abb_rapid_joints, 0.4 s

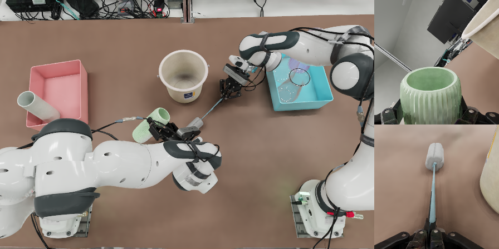R joints 1 47 24 -100 30 120 -135, 457 -160 22, -53 52 -67, 70 71 0, 2. L joints -84 40 0 -109 61 76 -104, 300 137 169, 79 61 -5, 36 -52 -77, 73. Camera -62 -14 1057, 35 2 -94, 0 -100 -2
T_ROB_R: MoveAbsJ [1.2,47.4,23.8,-100.5,30.2,120.1,-135.1], vmax, fine, tool0;
T_ROB_R: g_MoveTo 1.7;
T_ROB_L: MoveAbsJ [-83.9,40.1,-0.3,-109.4,60.9,76.5,-103.5], vmax, fine, tool0;
T_ROB_L: g_MoveTo 73.4;

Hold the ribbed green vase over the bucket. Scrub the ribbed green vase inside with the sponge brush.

T_ROB_R: MoveAbsJ [1.0,48.0,24.1,-99.7,30.5,119.5,-134.3], vmax, fine, tool0;
T_ROB_R: g_MoveTo 0.0;
T_ROB_L: g_MoveTo 32.9;
